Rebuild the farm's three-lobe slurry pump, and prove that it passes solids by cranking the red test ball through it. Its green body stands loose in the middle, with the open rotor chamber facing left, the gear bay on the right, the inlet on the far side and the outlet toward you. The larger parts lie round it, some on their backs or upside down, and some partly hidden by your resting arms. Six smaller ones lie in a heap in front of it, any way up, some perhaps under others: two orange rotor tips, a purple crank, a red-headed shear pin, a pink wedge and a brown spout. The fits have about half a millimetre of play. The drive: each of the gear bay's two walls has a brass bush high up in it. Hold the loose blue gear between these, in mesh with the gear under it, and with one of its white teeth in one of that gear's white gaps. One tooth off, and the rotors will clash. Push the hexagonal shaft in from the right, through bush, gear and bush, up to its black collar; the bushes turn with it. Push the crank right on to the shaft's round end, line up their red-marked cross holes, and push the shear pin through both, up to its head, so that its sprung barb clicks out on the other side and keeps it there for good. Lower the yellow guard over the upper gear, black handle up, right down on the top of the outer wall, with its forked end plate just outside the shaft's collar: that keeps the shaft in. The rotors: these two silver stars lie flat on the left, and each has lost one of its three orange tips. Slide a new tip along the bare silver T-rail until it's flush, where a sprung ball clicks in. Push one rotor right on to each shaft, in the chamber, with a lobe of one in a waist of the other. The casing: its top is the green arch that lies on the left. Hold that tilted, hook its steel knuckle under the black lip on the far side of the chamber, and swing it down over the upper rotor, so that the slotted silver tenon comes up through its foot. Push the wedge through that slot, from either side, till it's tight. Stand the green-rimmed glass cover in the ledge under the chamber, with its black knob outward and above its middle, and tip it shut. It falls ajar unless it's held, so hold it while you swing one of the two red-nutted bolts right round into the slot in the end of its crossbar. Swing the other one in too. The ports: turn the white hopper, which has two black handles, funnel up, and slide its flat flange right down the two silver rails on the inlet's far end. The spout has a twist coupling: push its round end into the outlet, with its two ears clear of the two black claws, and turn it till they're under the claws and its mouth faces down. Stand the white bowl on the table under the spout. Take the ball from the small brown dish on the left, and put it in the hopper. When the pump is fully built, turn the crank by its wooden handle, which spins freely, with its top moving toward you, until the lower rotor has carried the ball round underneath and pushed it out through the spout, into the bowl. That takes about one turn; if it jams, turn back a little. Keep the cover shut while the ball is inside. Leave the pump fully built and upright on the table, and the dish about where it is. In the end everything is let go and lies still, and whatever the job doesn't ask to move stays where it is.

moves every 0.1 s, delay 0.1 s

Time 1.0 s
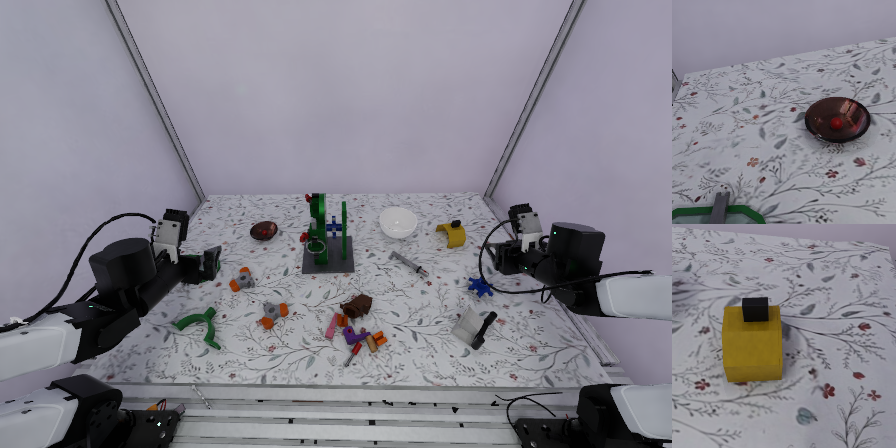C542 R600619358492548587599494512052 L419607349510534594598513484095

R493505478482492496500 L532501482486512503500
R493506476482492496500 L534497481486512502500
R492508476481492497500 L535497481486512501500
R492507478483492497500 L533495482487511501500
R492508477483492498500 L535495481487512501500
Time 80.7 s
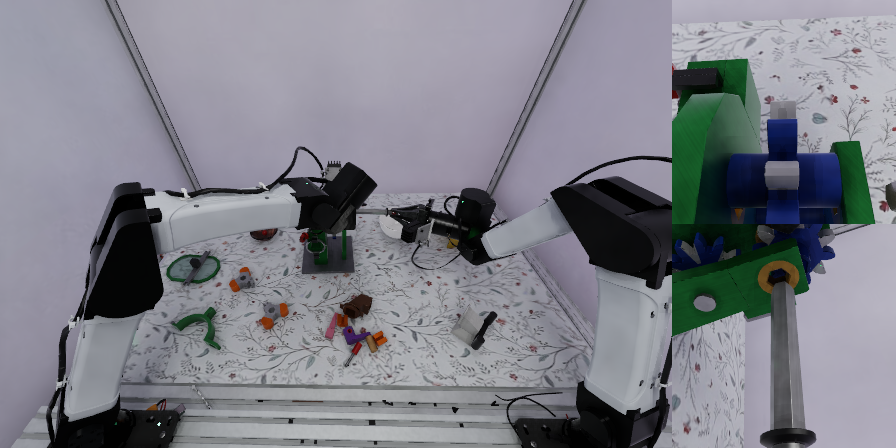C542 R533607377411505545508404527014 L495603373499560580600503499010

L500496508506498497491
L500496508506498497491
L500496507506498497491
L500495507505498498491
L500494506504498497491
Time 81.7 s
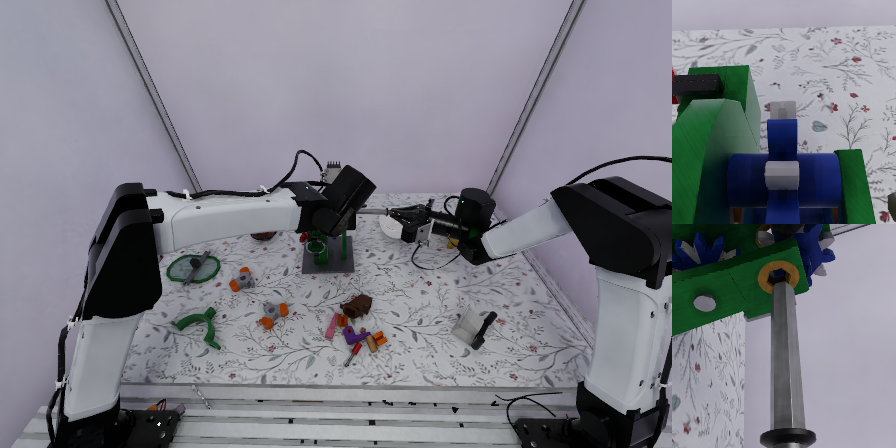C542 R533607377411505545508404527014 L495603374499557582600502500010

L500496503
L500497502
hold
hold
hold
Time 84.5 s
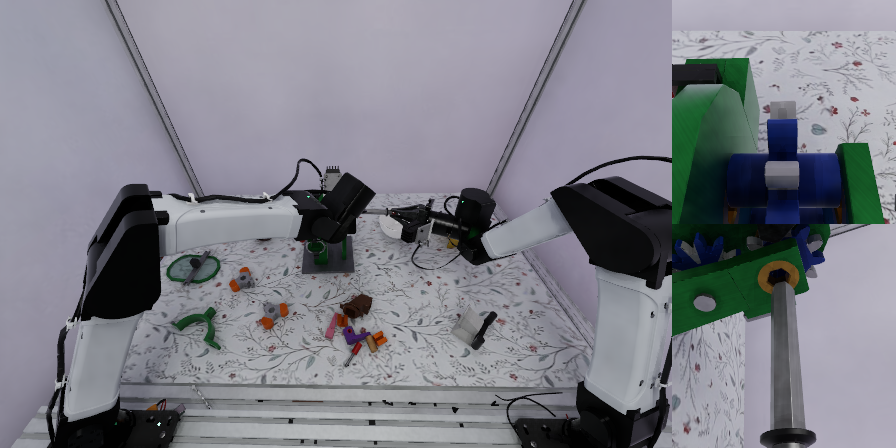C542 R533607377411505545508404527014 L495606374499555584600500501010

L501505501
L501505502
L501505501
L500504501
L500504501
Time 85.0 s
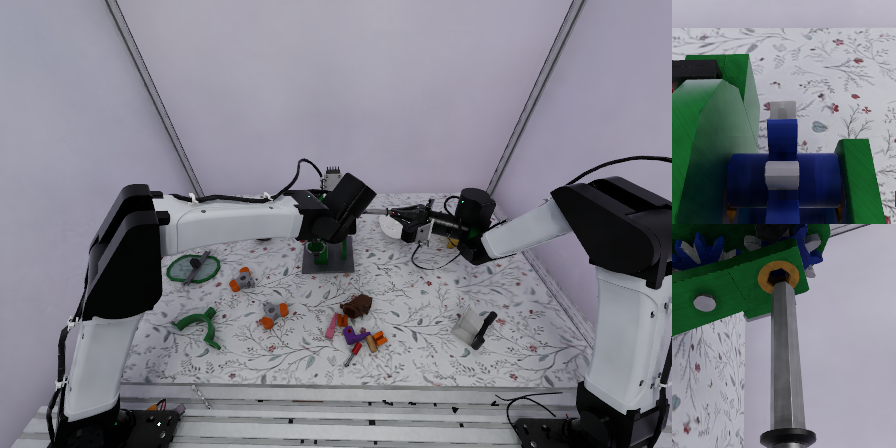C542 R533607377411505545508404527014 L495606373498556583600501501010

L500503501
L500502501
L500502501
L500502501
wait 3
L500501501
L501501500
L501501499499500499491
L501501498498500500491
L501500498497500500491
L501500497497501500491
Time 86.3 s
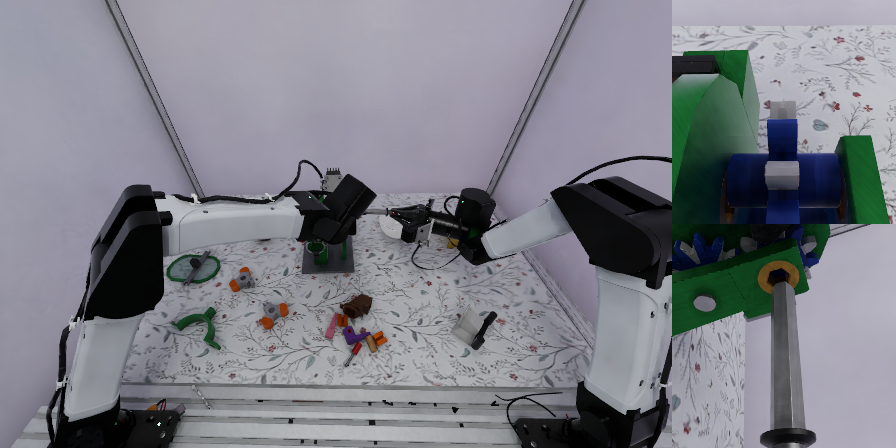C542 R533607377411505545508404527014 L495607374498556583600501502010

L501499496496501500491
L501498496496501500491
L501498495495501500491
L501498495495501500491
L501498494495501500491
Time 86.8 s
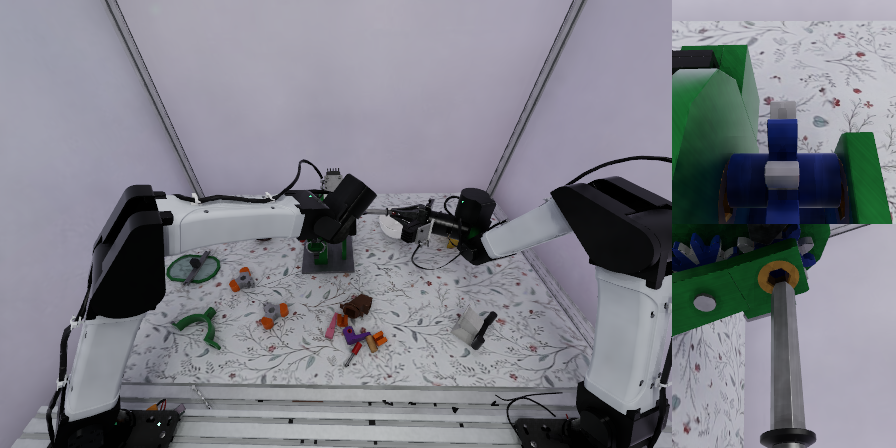C542 R533607377411505545508404527014 L495607373498557582600501502010

L501498494495501500491
L501498493495501500491
L501498493495501500491
L501498494496501500491
L501498494496501500491
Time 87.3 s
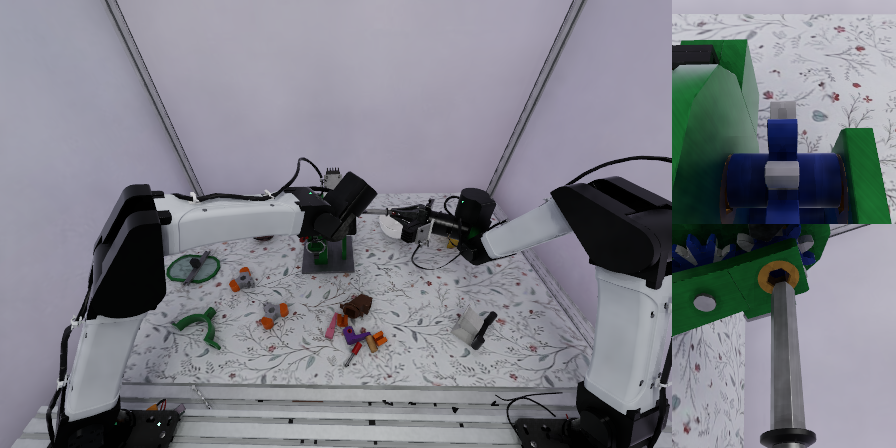C542 R533607377411505545508404527014 L495607373498559581600500502010

L501499495496501500491
L501499495497501501491
L501499495497501501491
L501499496
L501499497
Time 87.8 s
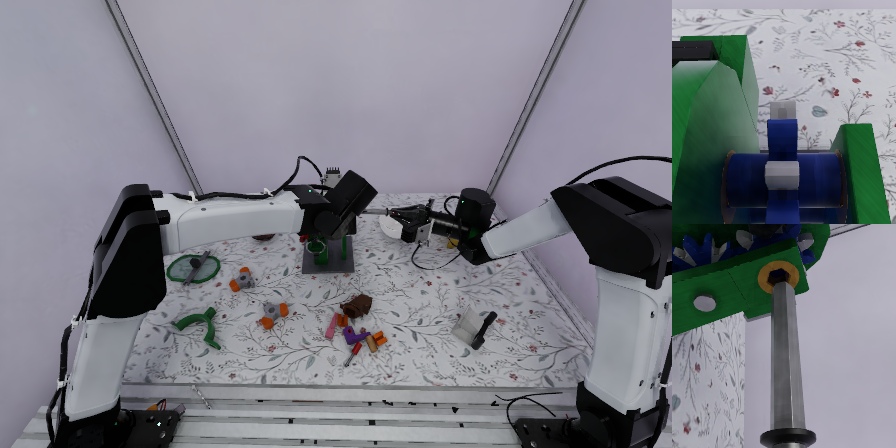C542 R533607377411505545508404527014 L495607372499561579600500501010

L501499498
hold
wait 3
R499499500504501500490
R498498500508502500490
R494499500508502500490
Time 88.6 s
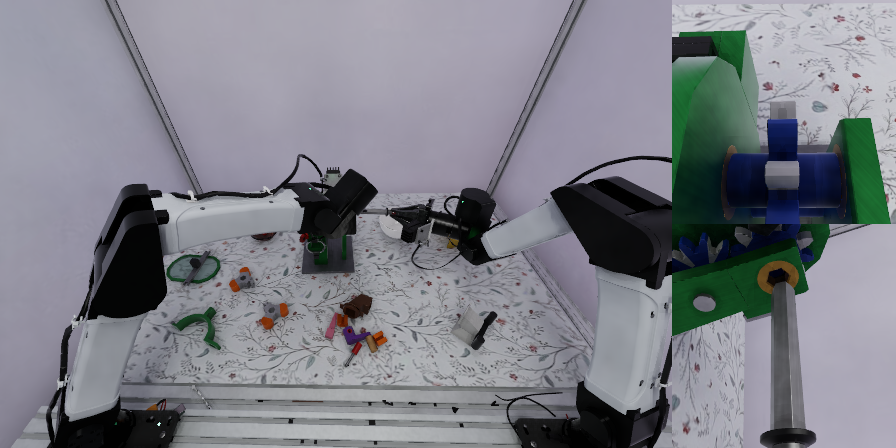C542 R533606377411504546509404525014 L495607372499562578600501501010

R491502500506502500490
R491506499503502499490
R493506498
R496505499
R498504498
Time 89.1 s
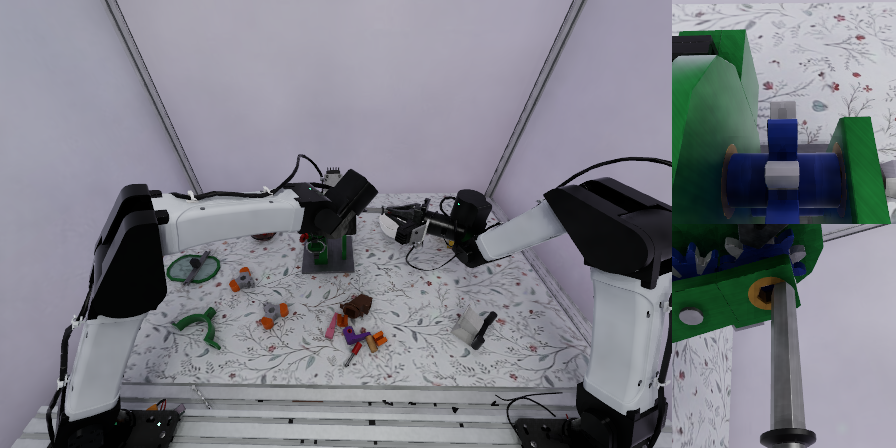C542 R530605377411501546510403521014 L495607372499562578600501501010

R498506497
R498507497
R499509497
R499512496
R499514496
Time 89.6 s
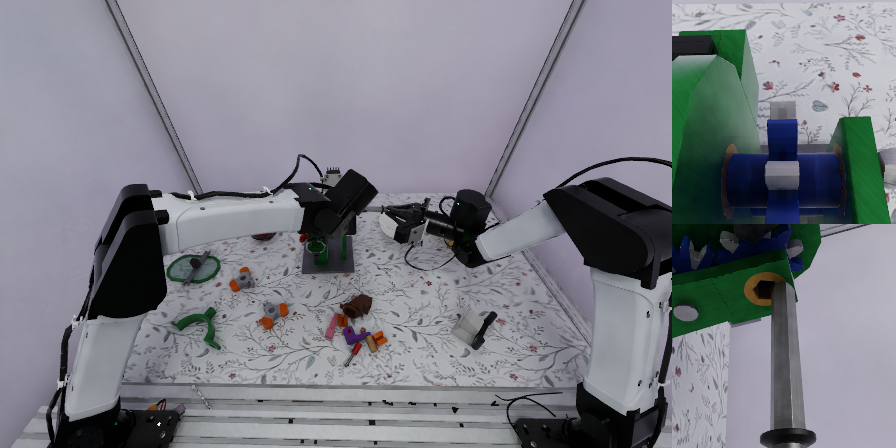C542 R530605377412501548510403520014 L495607372499562578600501501010

R499516496
R499517496
R499518496
R498511495500500496490
R497504494500500494490
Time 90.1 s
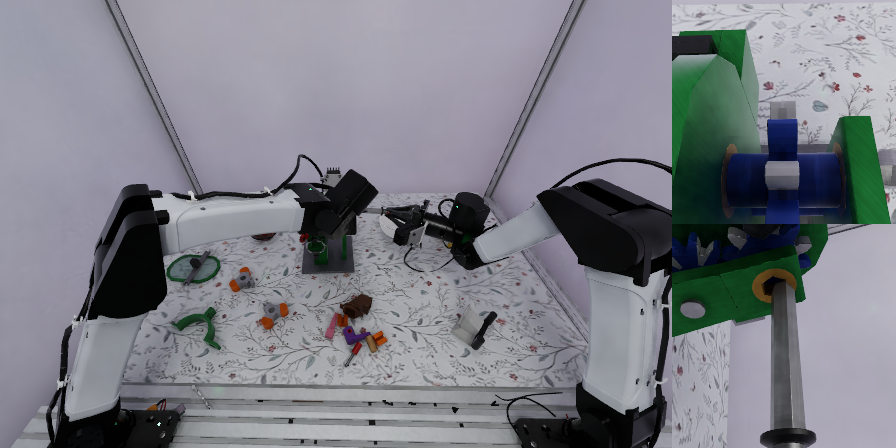C542 R530607377412501548510402520014 L495607372498562578600501501010

R497500494500500492490
R498497494499500490490
R497496493499500491490
R497497494499500493490
R495498496499499496490
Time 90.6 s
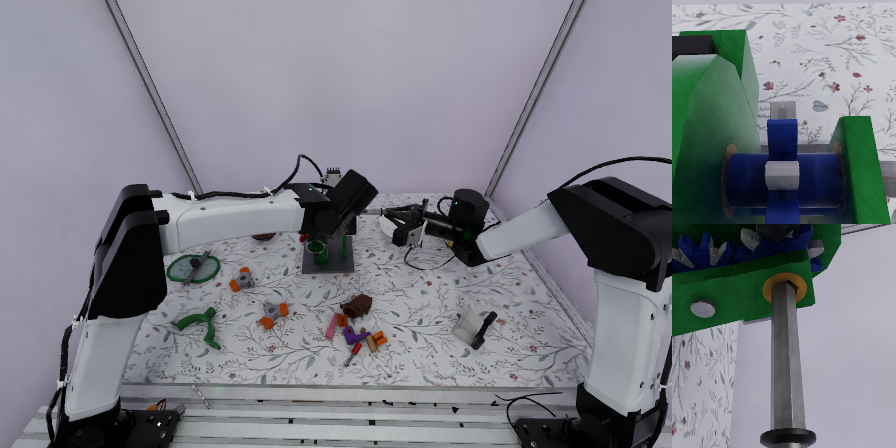C542 R529606377412506548504402519014 L495607372498562578600501501010

R493499497499499497490
R491498498499499497490
R489498499
R488498500
R489498501
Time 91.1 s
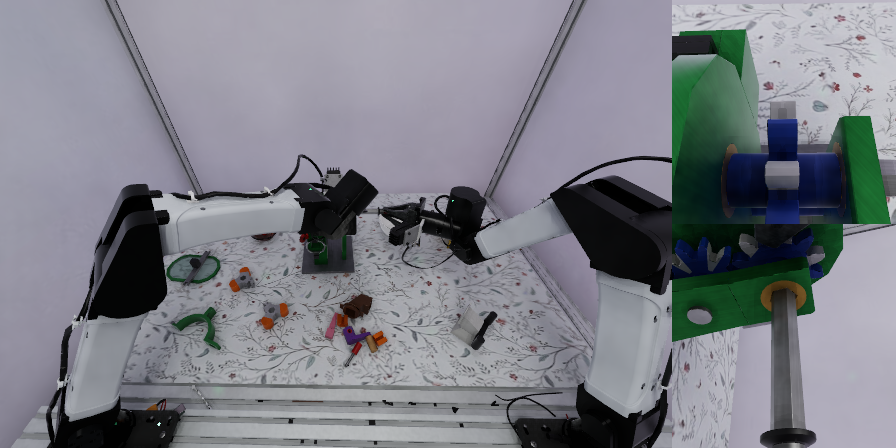C542 R527606377412507548502402519014 L495607372498562578600501501010

R493498501
R494498501
R496499501
R496498501
R496498501
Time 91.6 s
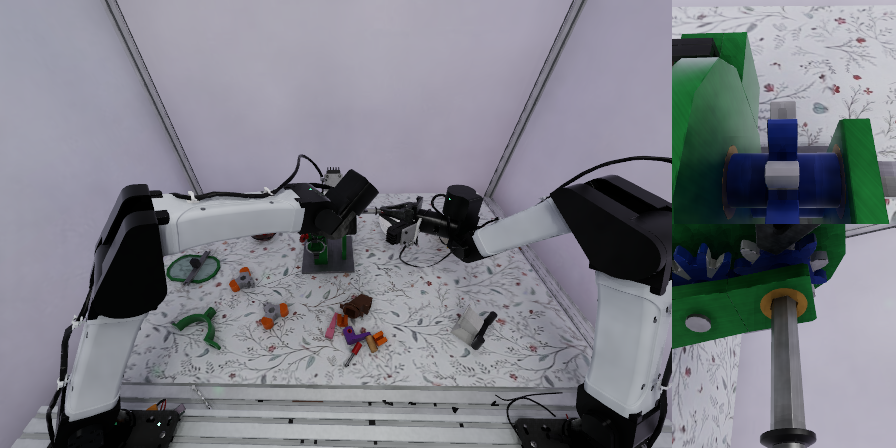C542 R526606377412508547502402520014 L495607372498562579600501501010

R496498501
R497498500
R498499500
R498499500
hold
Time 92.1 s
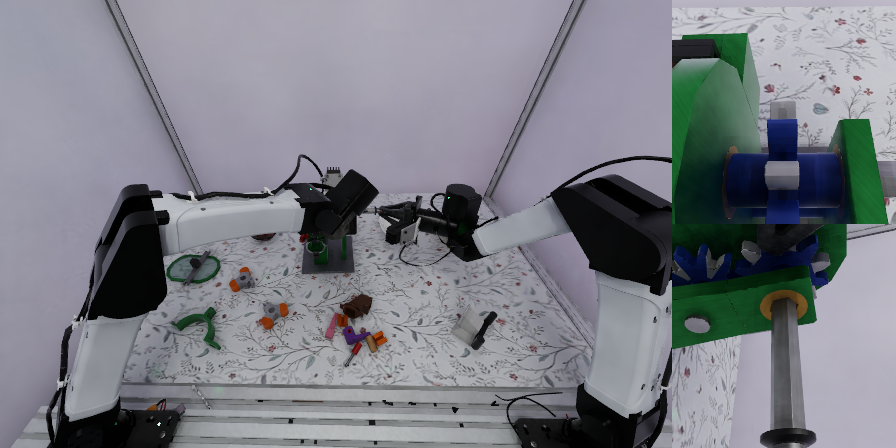C542 R526605377412509547501402520014 L495607372498561579600501502010

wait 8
R495499500
R492499500
R493499500
R493499500
R493499500
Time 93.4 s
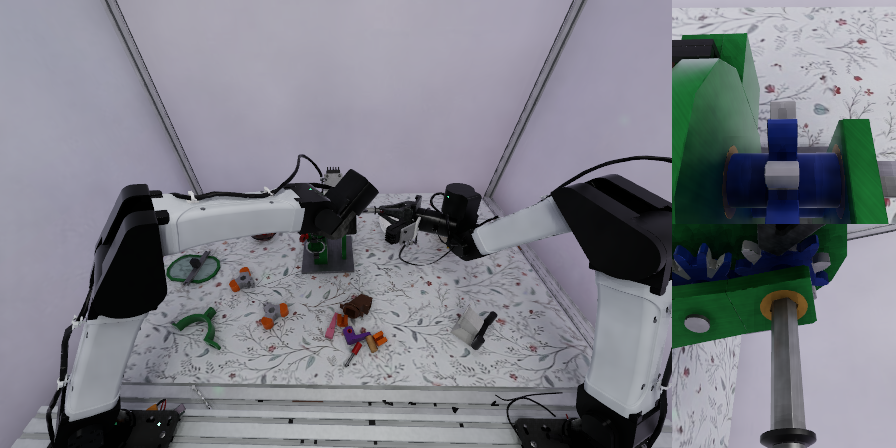C542 R525605377412509547500402519014 L495607372498561579600501502010

R493499500
R494499500
R494499499
R494500499
R494499499
R494499499
R494499499
R494500499
R494499499
R494500499
R494499499
R495498499
R495497500500500500490
R495498501
R495498502
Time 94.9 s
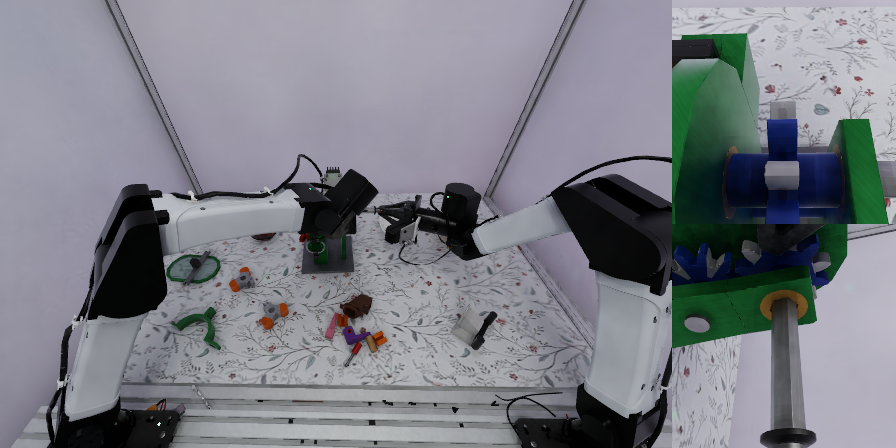C542 R525605378412509547500402520014 L495607372498561579600501502010

R495499501
R495501501
R495501500
R495502498
R495500498
R496500497
R495500498
R495500499
R495500499
R495500499
R495500499
R495500499
R496500499
R496499499
R496500499
R496500499
R496500499
R496500499
R496499499
R496500499
R496500499
R495500500495500501490
R495500500491499501490
R495500500499499501490
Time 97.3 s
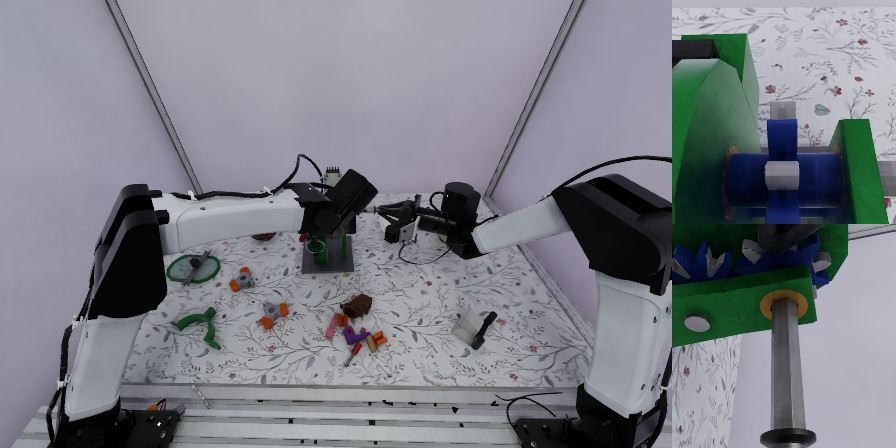C542 R525605378412510546499402520014 L495607372498561579600501502010

R496500499507500501490
R496499498507500502490
R496499498506500502490
R496499498502500502490
R497498499499500502490
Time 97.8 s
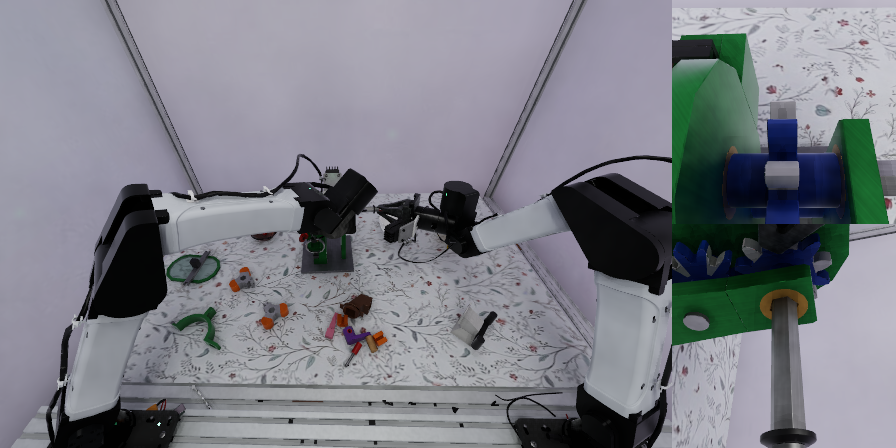C542 R525605378412510546499402519014 L494607372498561579600501502010

R497499499
R498500500
R498501500
R498502499
R498502498
R498502497
R499501497
R499500496
R499500497
R499500498
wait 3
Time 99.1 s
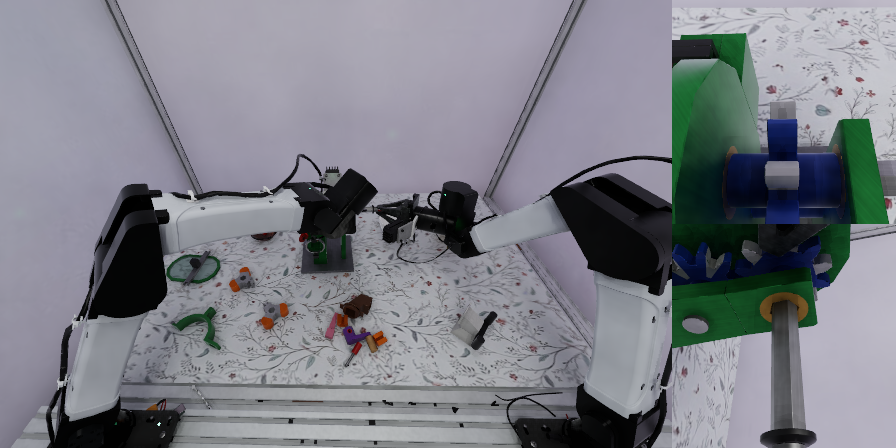C542 R524605378412510547499402519014 L494607372498561579600501502010

hold
hold
hold
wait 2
R497500499
R495499499500498501490
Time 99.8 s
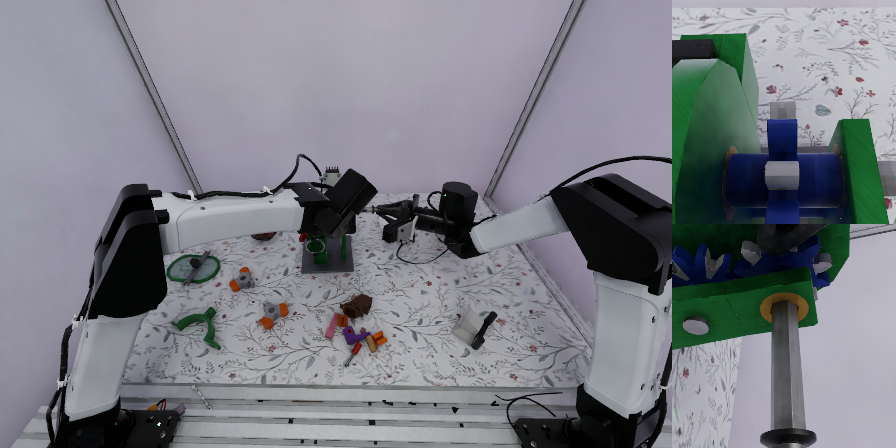C542 R524605378412510547500402520014 L494607372498561579600501502010

R495499500
R495499500
R495499500
R495499499
R495499499
R495499499
R495499499
R495498499
R495498499
R495499499
R495499499
R495499499
R495499500
R495498500
R495497500
R495497501
R495497502
R495499502
R495500502
R495500501
R495500499
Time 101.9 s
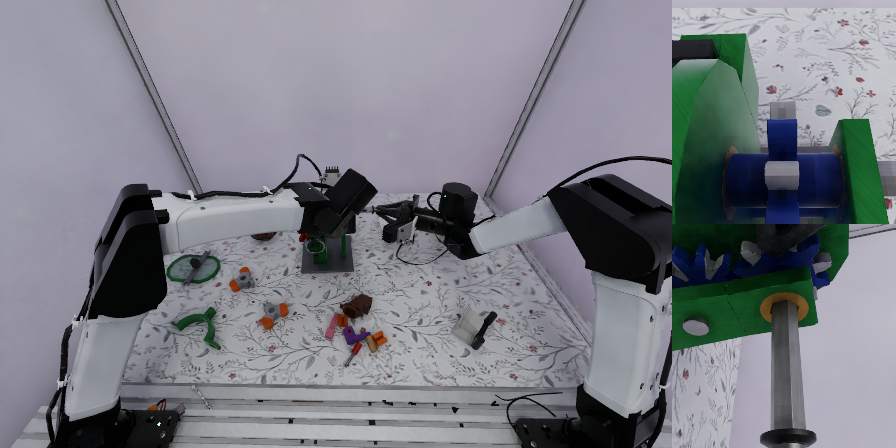C542 R524606378412509547501402520014 L494607372498561579600501502010

R495499499
R495498498
R496498499
R495498500
R495498500
R495498500
R495498500
R495498500
R495498500
R496498500
R496498500
R496498500
R496498500
R496498501
R496498501
R496498501
R496498501
R496498500496498500490
R495499500492498499490
R495498500500498500490
R496499500508499500490
R496498499508499500490
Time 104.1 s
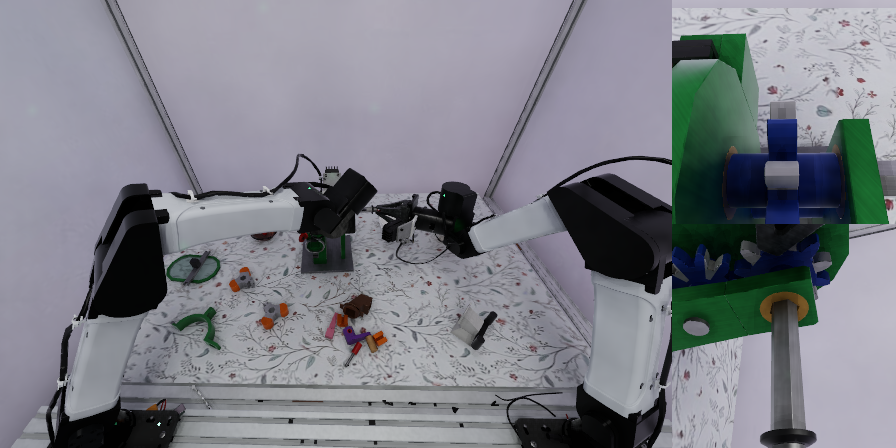C542 R524606379412510547500402521014 L494607372497561579600501502010

R496497499507499500490
R497496498502498499490
R498496499499498499490
R499497500
R500498501
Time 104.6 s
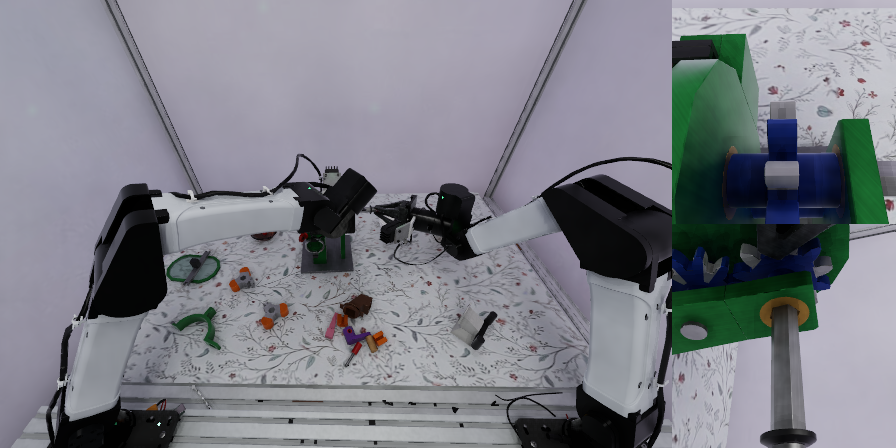C542 R523606379412508547501402519014 L494607372497561579600501503010

R501499501
R501500500
R501500499
R501500498
R501499498
R501498497
R501498498
R501498499
R501498499
R501498499
R501498499
R501498499
R501498499
R501498499
R501498499
R501498499
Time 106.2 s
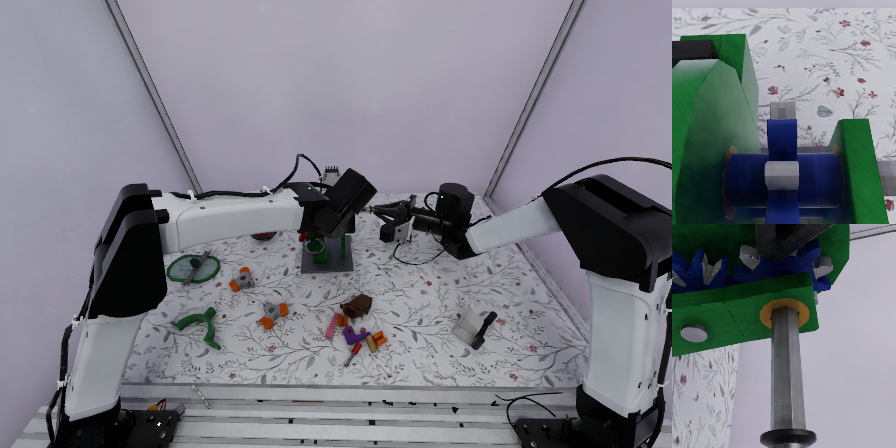C542 R522606379412509546501402520014 L494607372497561579600501503010

R501498499
R501498499
R501499498
R501499498
R501499498
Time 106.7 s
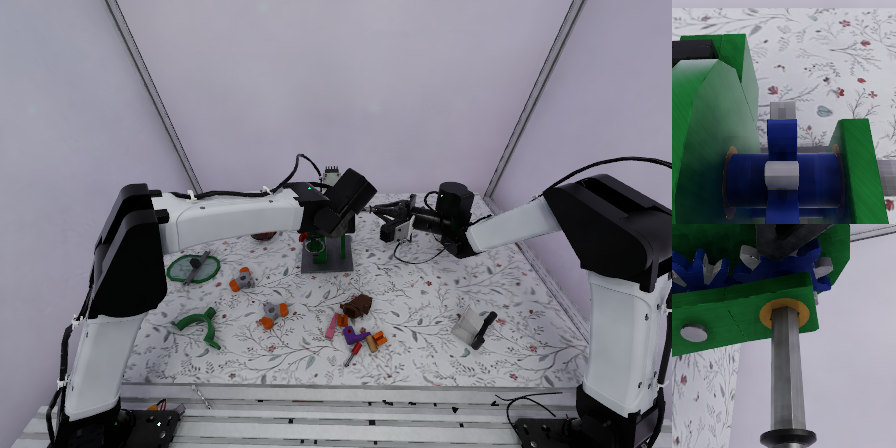C542 R522606379412509546500402520014 L494607372497561579600501503010

R501499499
R501499499 L500501500500500500518
L500501500500500501518
L499501501500500501516
L494499504
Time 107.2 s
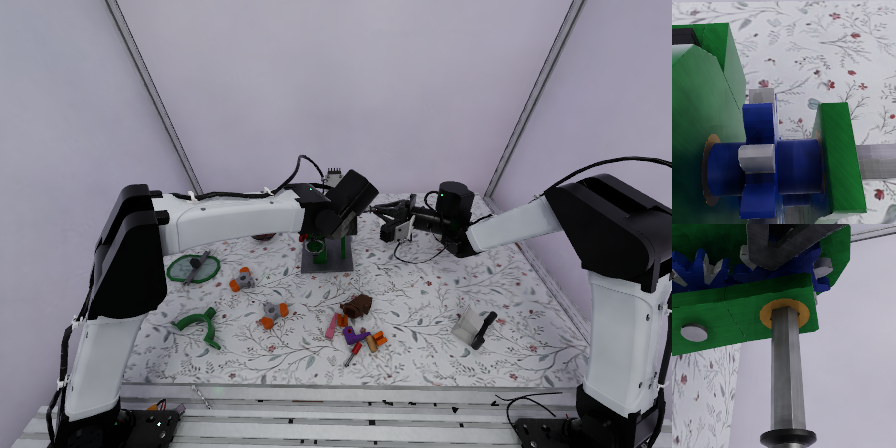C542 R522605379412509546500402520014 L496607371500563578600501500026

L492499507501497501500
L492499507501497501500
L492498507501497501500
L493498507502497500500
L495498506502497500500
L495498506502497500500
L495498506502497500500
L496498505502497500500
L496498505
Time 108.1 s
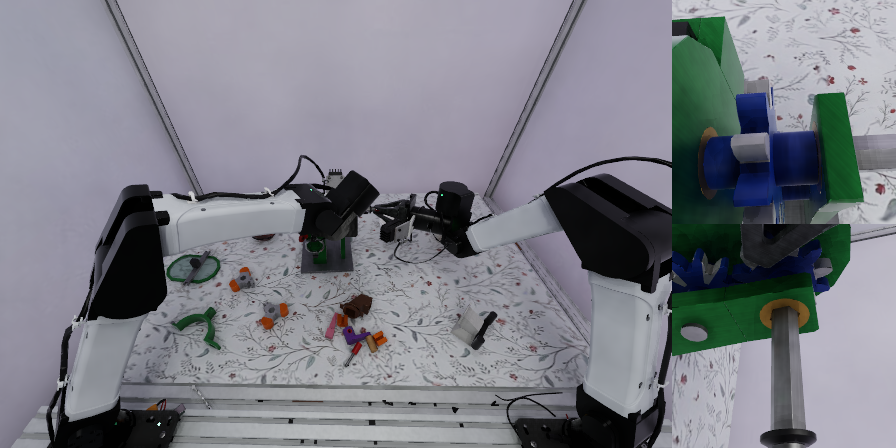C542 R522605379412509546500402520014 L496608371500563578600502499026

L497497503
L497497503
L497497503
L497497503
L497497503
L497498502
L498498502
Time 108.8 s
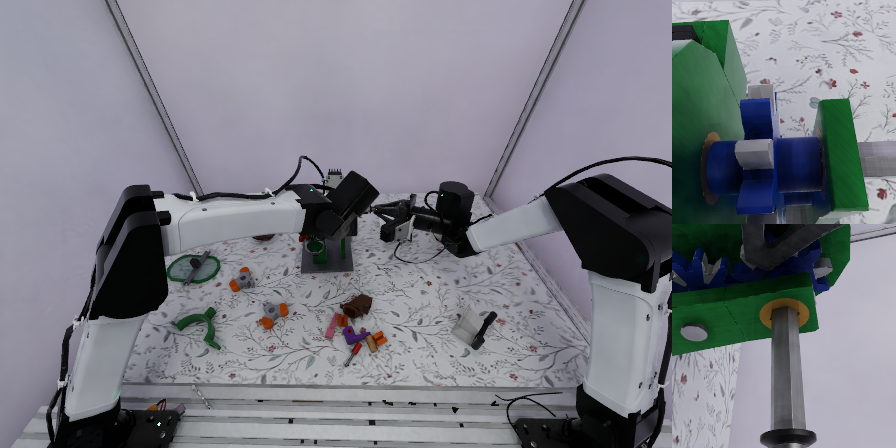C542 R522605379412509546500402520014 L496608371499562578600501500026

L498498502
L498498501
L498499500
L498499500
L498499500
L498499500
L498499500
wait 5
L499492490
L499484481
L498476471
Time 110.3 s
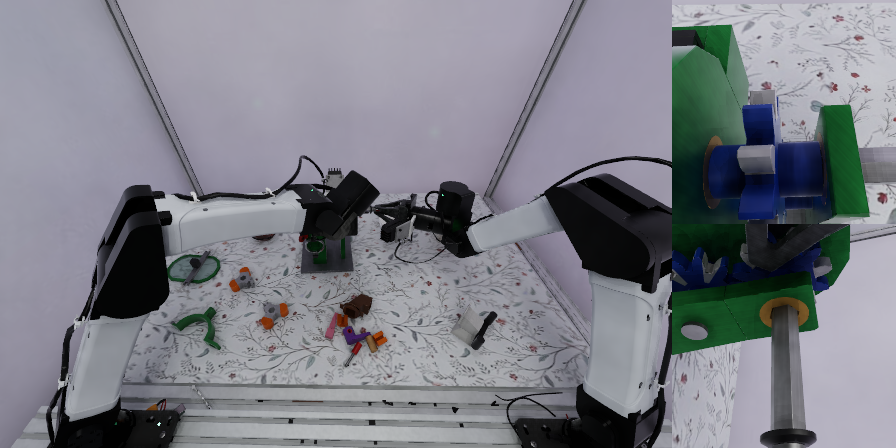C542 R523605379412509546500402520014 L496607371498562579600501502026

L499471464
L500470468
L503474476500502497500
L507481483500503495500
R495500499 L509487486499503495500
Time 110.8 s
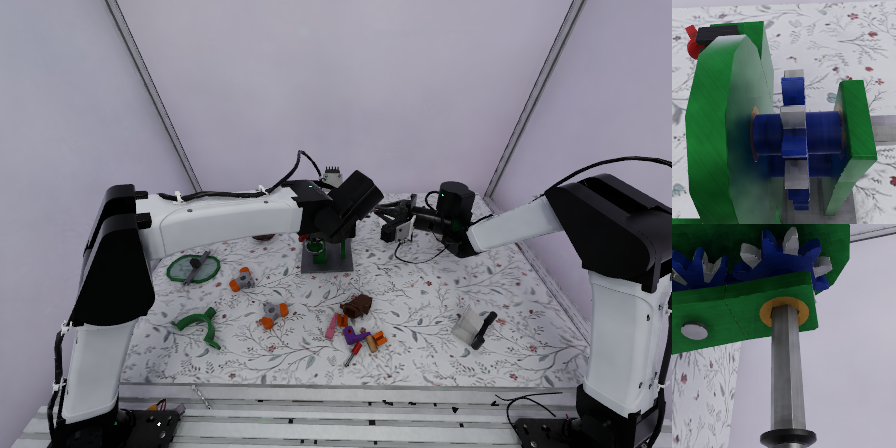C542 R523605379412509546500402520014 L493603365493561579600506504026

R490499499 L510488487499503494500
R485499499 L512487488499504493500
R480499499 L514486488500504493500
R481499500 L513487490500504493500
R478499500 L512491491499504494500
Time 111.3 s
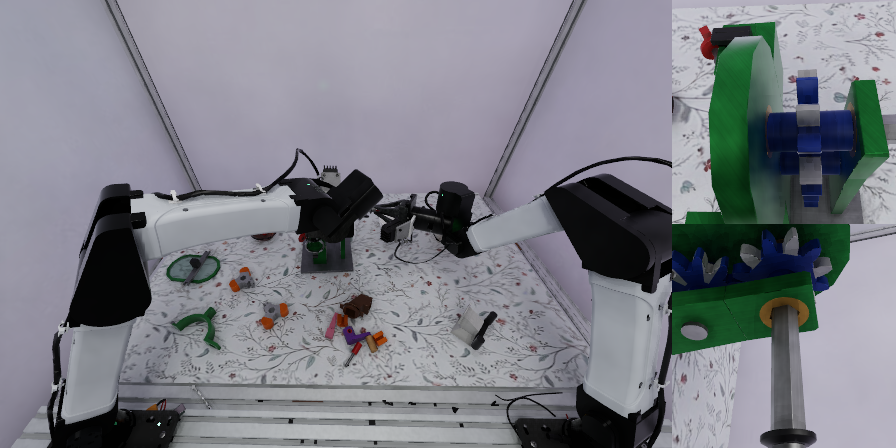C542 R522605379412509546500402520014 L492600364493561579600506505026

R476499500 L511497493499503496500
R477499500 L508503497498502497500
R476499500 L505505500
R476500500 L503505501
R474500500 L502504502
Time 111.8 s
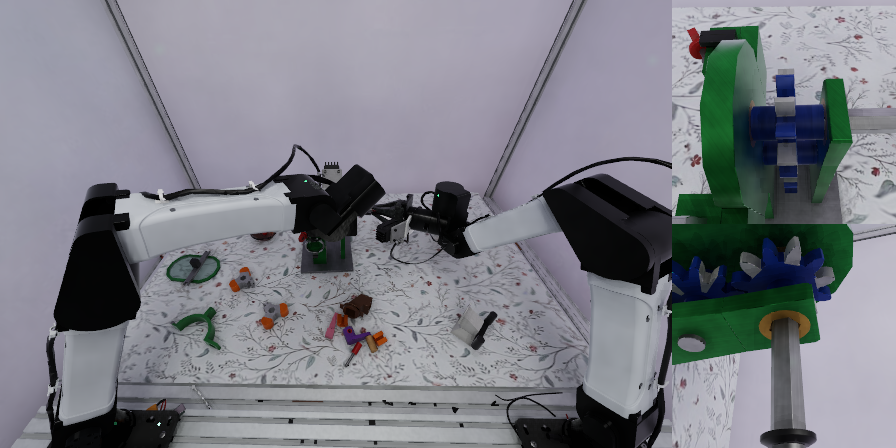C542 R520605378412510547500402520014 L494598362497562578600502502026

R473500500 L501503502
R476500500 L501503502
R478500501 L501503502
R481500501 L501503501
R481500501 L501503501
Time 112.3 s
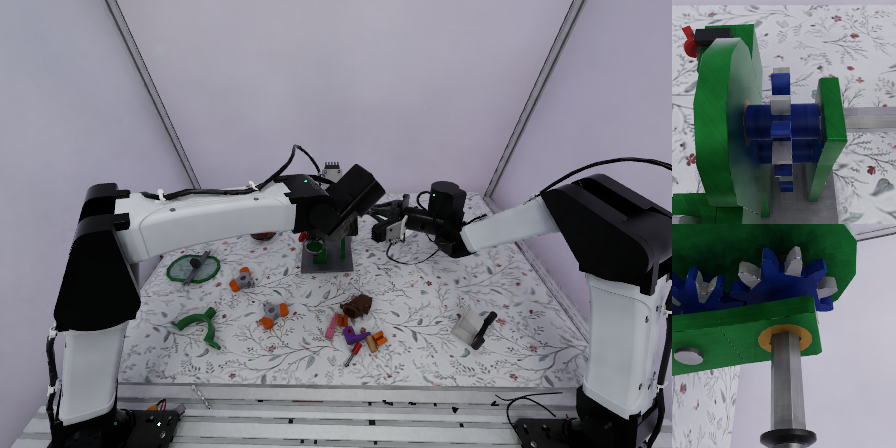C542 R518605378412511547499402521014 L495598362498562578600501502026

R481500501 L501503501
R481500501 L500504501
R484500501 L500504501
R492500500 L500505500
R498500500 L500505500
L499503500
